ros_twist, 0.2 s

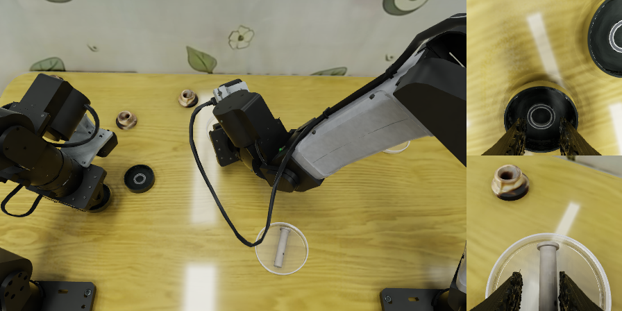R 321 25 23, 73 36 -58, 45 -90 0, 28. L 174 248 25, 18 -7 -98, -32 -95 0, 26. Camera -86 1 564, 54 2 -84, 2 -100 0

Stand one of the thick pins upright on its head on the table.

right_twist: {linear: {x: 0.001, y: 0.002, z: 0.000}, angular: {x: 0.00, y: 0.00, z: 0.00}}
right_gripper: {position: 0.027}
left_twist: {linear: {x: 0.001, y: 0.000, z: -0.023}, angular: {x: -0.01, y: -0.01, z: 0.00}}
left_gripper: {position: 0.026}
